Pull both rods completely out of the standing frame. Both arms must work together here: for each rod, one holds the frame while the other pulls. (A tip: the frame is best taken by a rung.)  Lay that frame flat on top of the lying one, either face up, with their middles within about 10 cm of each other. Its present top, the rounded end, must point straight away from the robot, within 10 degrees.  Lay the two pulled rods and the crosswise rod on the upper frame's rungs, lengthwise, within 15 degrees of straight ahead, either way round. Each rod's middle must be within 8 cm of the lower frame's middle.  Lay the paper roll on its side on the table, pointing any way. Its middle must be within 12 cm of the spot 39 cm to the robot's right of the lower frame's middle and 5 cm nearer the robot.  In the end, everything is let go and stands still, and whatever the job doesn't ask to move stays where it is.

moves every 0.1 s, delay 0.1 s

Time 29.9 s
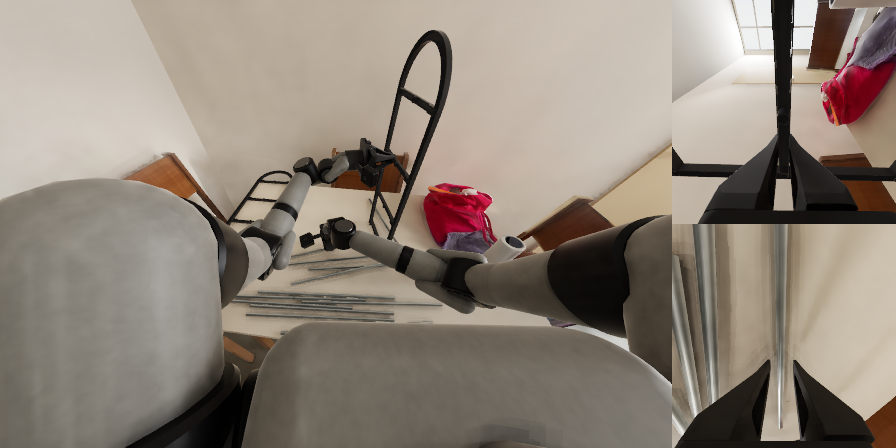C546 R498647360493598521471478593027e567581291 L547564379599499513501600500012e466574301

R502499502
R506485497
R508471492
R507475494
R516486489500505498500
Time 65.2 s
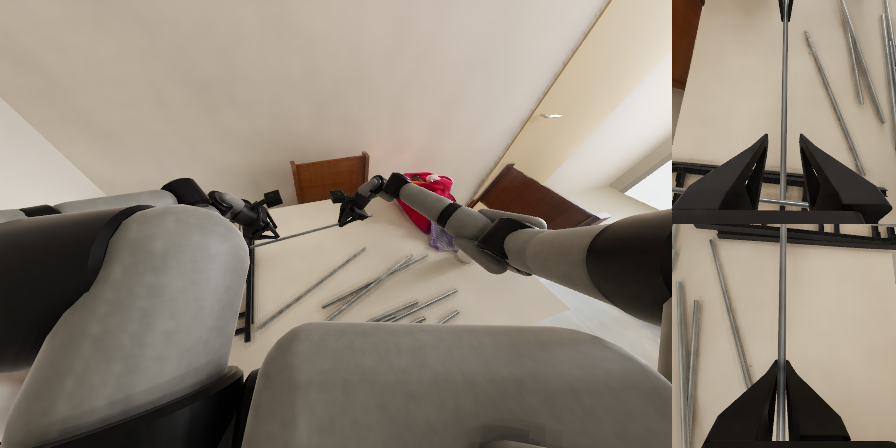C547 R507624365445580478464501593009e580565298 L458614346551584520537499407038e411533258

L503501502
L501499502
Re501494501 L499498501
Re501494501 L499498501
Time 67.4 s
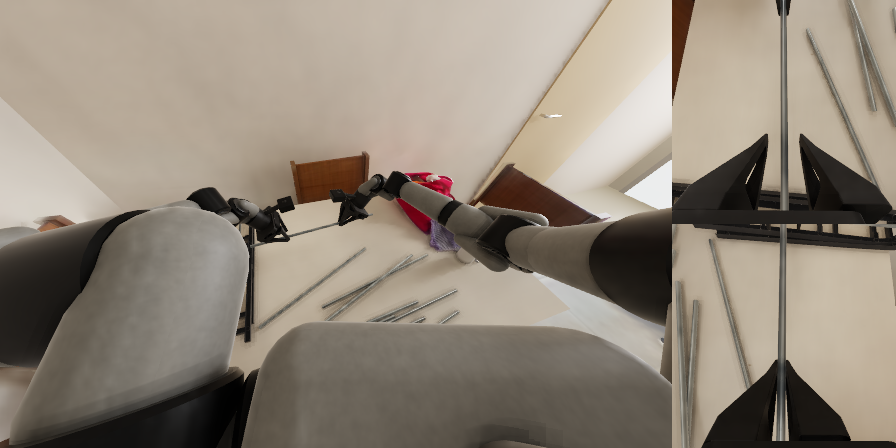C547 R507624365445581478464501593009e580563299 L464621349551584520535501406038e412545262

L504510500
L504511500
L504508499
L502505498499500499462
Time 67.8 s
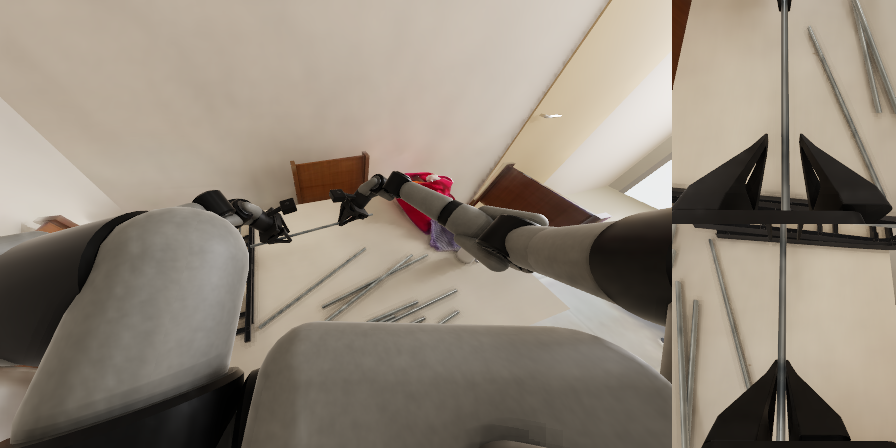C547 R507624365445581478464501593009e580563299 L466623349551584520535500406038e413547262

L500503498500500500462
L500502498500500500476
L501502498500500500492
L501503498500500500492
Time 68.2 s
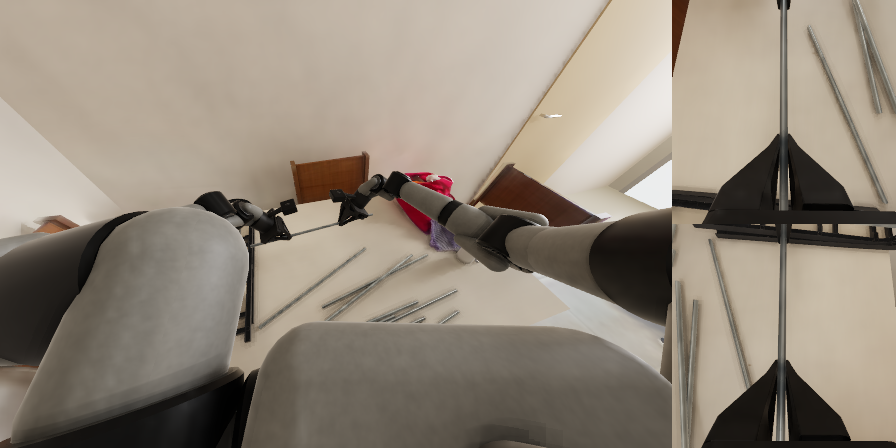C547 R507624365445581478464501593009e580563299 L466624349551584519536500407009e413548262

L501502498499500500492
L500502499
hold
hold
hold
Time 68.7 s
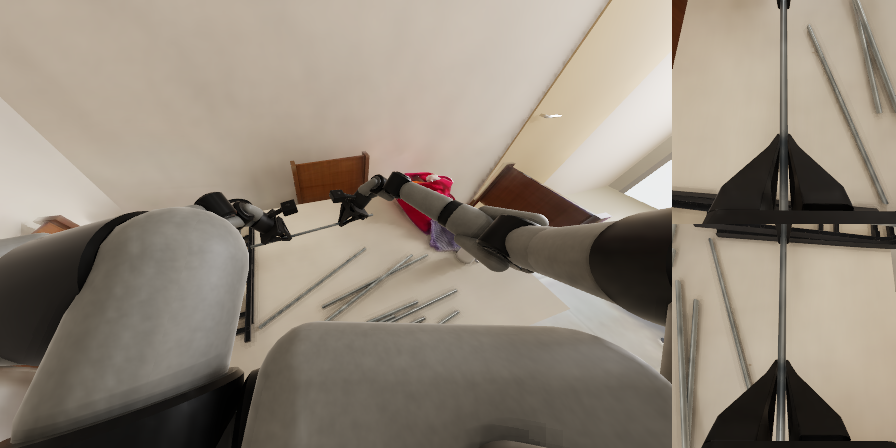C547 R507624365445581478464501593009e580563299 L466624349551584519535500406009e413548262

hold
R500499499500500500528
R500499500500500500528
R500499500500500500523
R500500500500500500505 L500498501
L500498501
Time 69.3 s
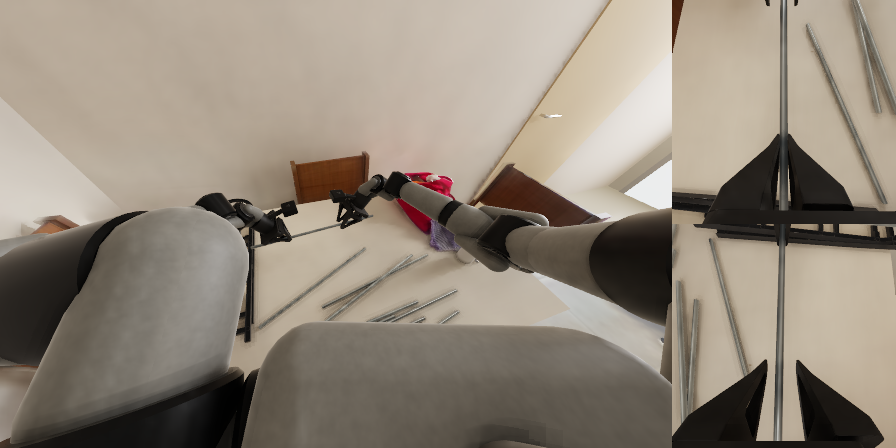C547 R507624365445581478464501593034e581563298 L466625349551584519535499406009e413548262

L500498501
L500498501
R510489502
R519477504
R526470506
R530479498501505502508 L493500499500495499492
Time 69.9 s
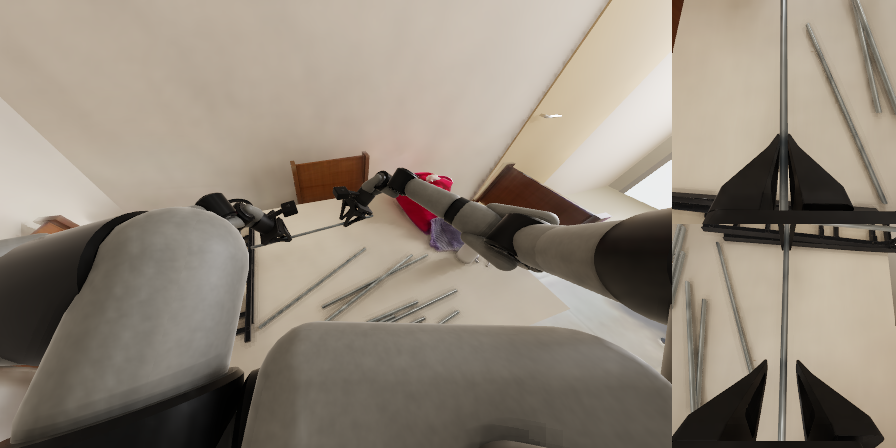C547 R512617366445580478463501593035e586561296 L466625349551584519535499406009e413547262

R532491486501509505508 L486501498500489498492
R537501482501511505505 L480502497499487498492
R540510479499511504508 L481502497499487498492
R537508478499511505508 L482501499500487498492
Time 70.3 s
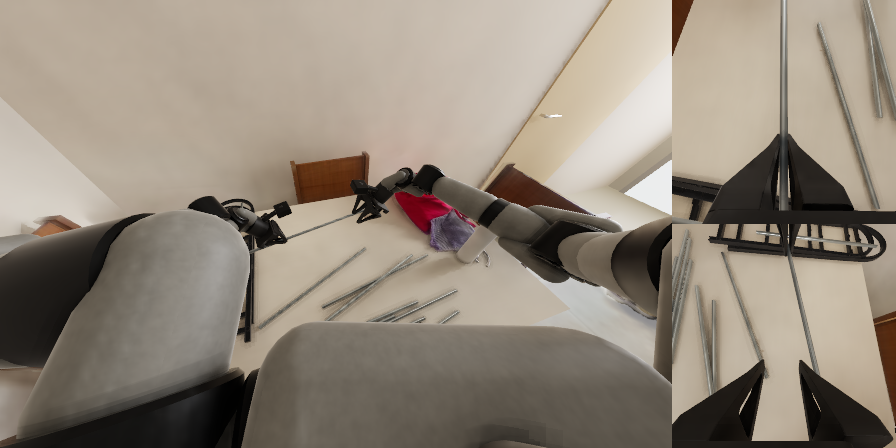C547 R524613360436576487473494596044e600559288 L460626347551583525550496413009e412545260

R534506477500511505505 L482501499500488498492
R524506486500507502500 L489500499500493499492
R524505487500507502508 L489501498500492499492
R525502483500508505508 L486501498500489498492
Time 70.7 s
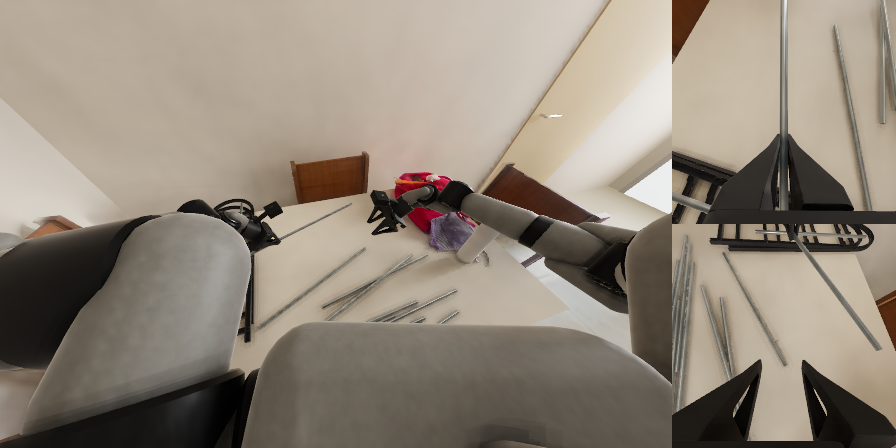C547 R533615353431572495485493599051e611556277 L456626347549582531560494420009e411541259

R534505477500510506505 L482503496499487498492
R526508486500507503500 L488503497499492499492
R522505485500506503508 L489502498500492499492
R522500482501507505508 L487501498500489498492
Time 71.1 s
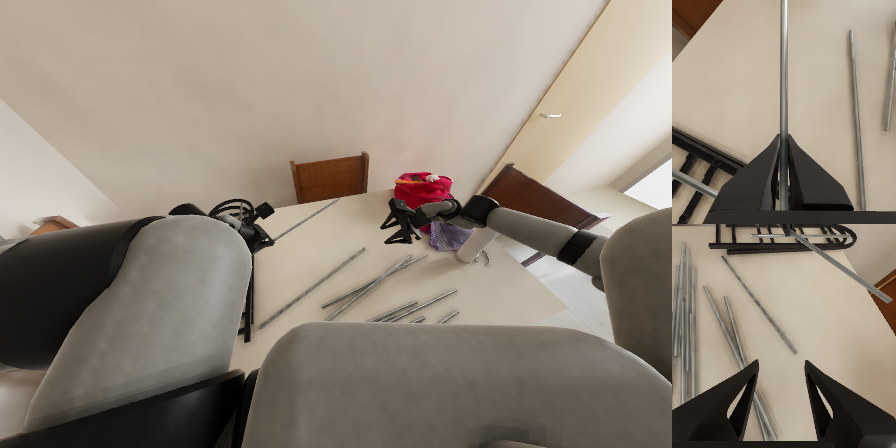C547 R542616346426567502495491599058e618552268 L451627346547581536570491429009e411538257

R533502478501510505506 L481503496499487498492
R525507485500507502500 L487503498500492499492
R522505485500506503508 L487502498500492499492
R523501483501508506508 L486502498500489498492
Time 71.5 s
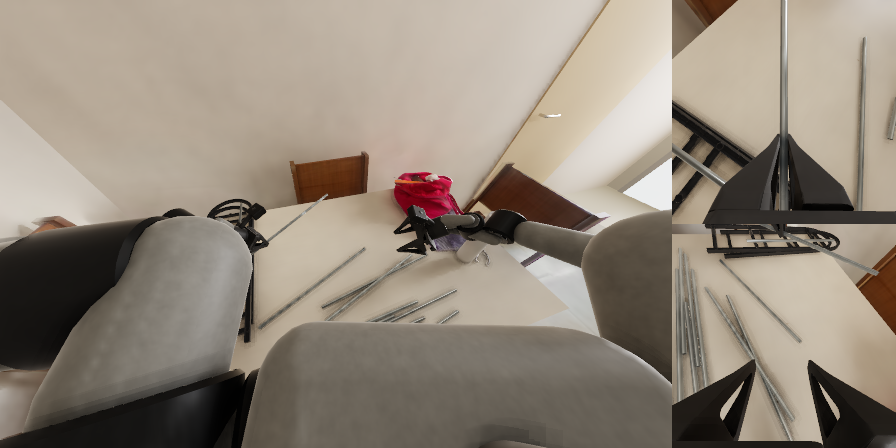C547 R551615341422562511505488599066e622545260 L446627345544580541578488439009e411536257

R535505478500510505505 L480503496499486499492
R524507484499507502500 L487502498499491499492
R522504486499507503509 L488501498500492499492
R525501485501509506509 L485501498500489498492
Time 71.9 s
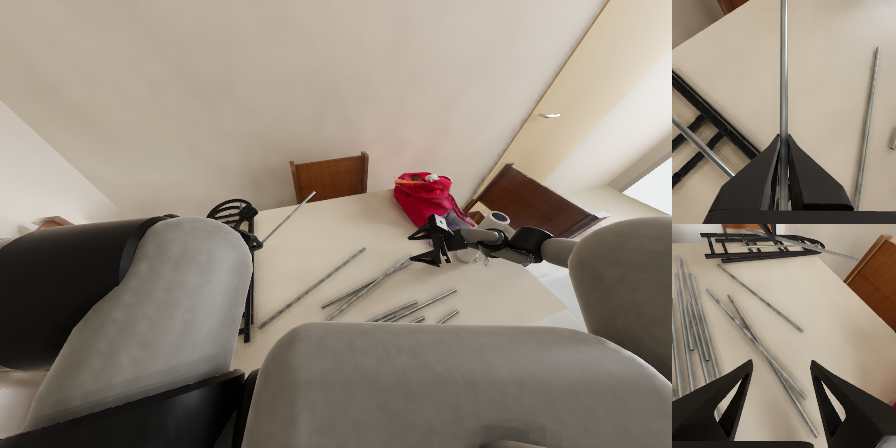C547 R560616335420556520516488598073e624538255 L441628344540580545586486450009e411534256

R535505480500511506506 L481503496499487498492
R526507486499507503500 L486502498499492500492
R525504489500507504509 L487501499500491500492
R528502489501510507509 L484501498500488498492
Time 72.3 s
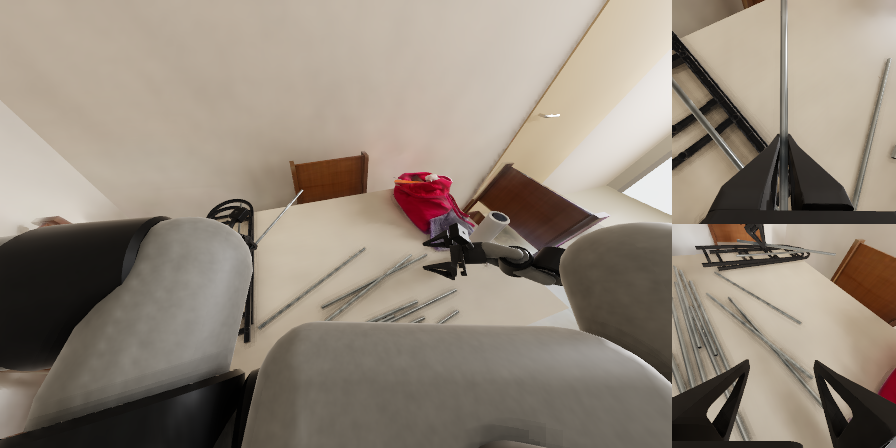C547 R570616329418549530527488595081e625533252 L436629343535580549591483462009e411532255

R538505486500512506506 L480503496499487498492
R539507485500511505500 L479502497499487499492
R537503489502511505500 L480501497499486499492
R538504490501511505500 L480502497499486499492
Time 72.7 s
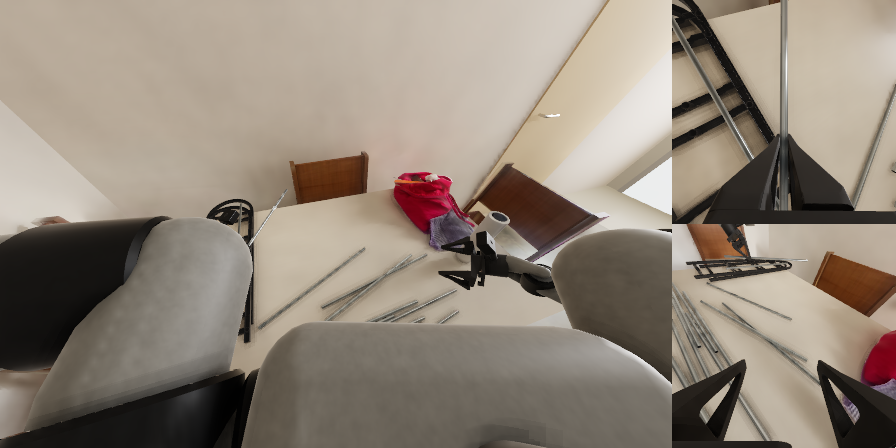C547 R584617325420541543543489590086e625532250 L430631342529580553596479479009e411531255

R538504492501511506500 L480502497500486499492
R538503494501510506500 L480502497500487498492
R537503494501510505500 L480502496499487498492
R522504495500506503500 L485500498500491500492
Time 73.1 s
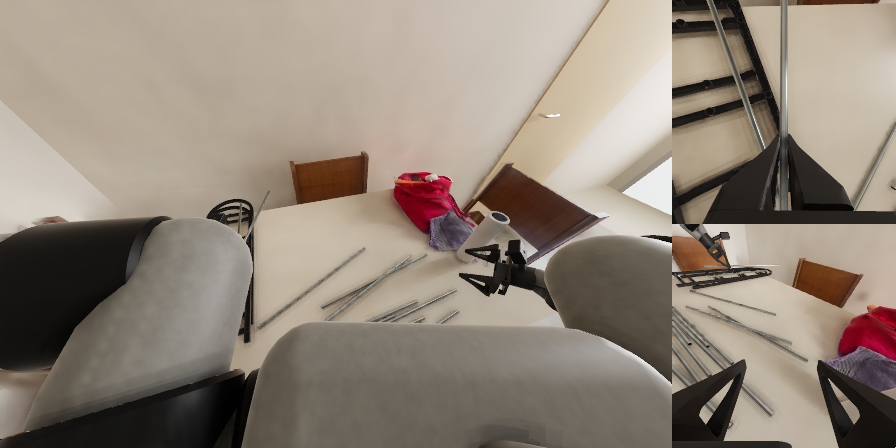C547 R600617323424533556557490582086e625534249 L423632340523580556597475497009e411531254

R522504498501506504500 L487501498500491500492
R528501503502508506500 L484501498499488499492
R538503503502510506500 L480502497499486499492
R521502501501506504500 L486500499500492500492
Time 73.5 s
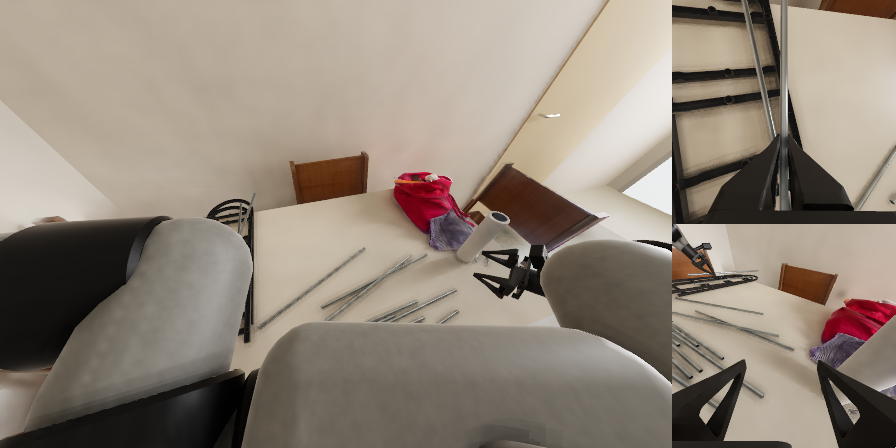C547 R611617323429526565566493575086e625538249 L418633339516581557596473511009e411530254

R520503503501506504500 L489501499500492499492
R527500507502508505500 L488502498499489499492
R537501508503511506500 L485504497499486499492
R521502503502506504500 L490501499500491499492
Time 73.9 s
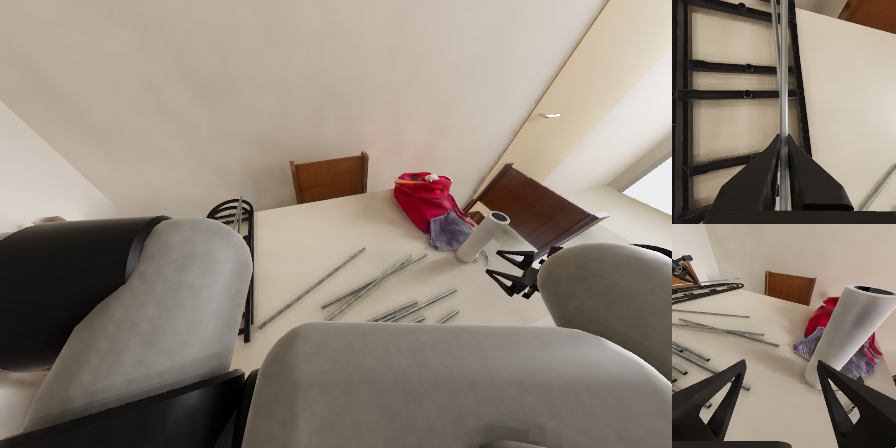C547 R621617325434521572573495568086e625542249 L414634338511581557594472521009e411531254

R520503504501506504500 L493509500501497500492
R527501507502508505500 L493517500
R537501509502511506500 L493522500
R528505515501509507500 L498518499
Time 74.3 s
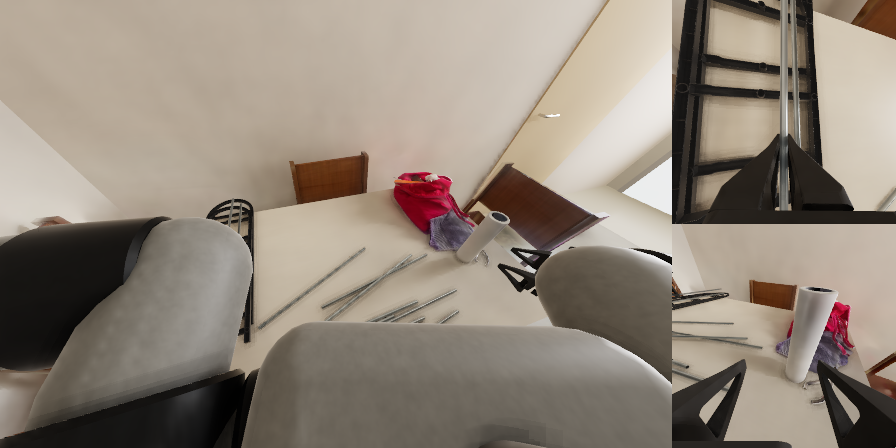C547 R634615329443512581581496558086e625548249 L411640338508581557592472526009e411534254

R520507522501509507500 L499511502
R509505516501505504500 L499507504
R502504505 L498506505
L499504503501500500514
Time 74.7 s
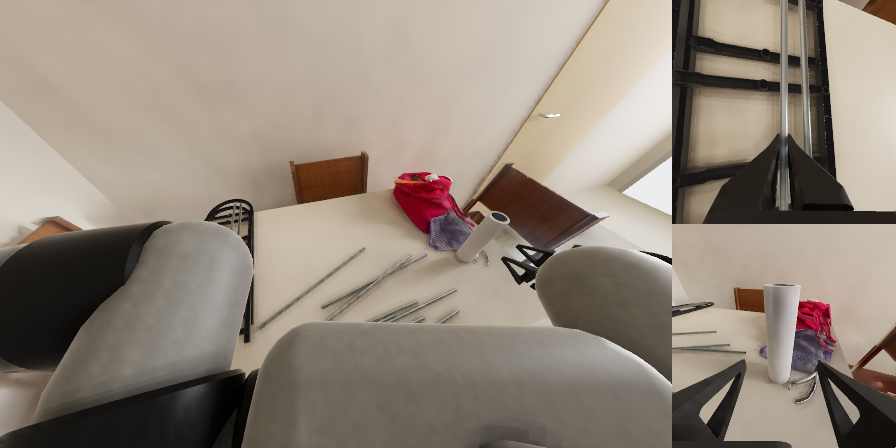C547 R638618334448508585585500552086e624553250 L411644338508581558592472526009e411538255

L500501501501500500513
L500501500500500500511
hold
hold
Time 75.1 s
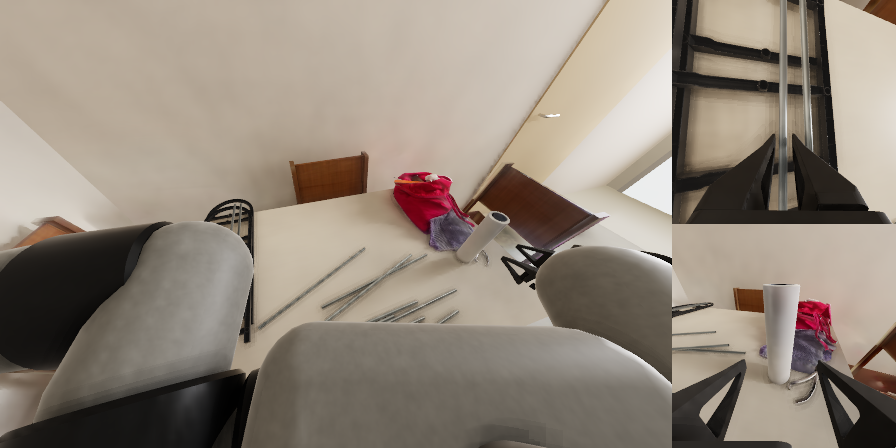C547 R639618334448508585586501552086e624554250 L411645338509581558592471526020e411539255

L499499501
L500484498
L501470495
L500466495
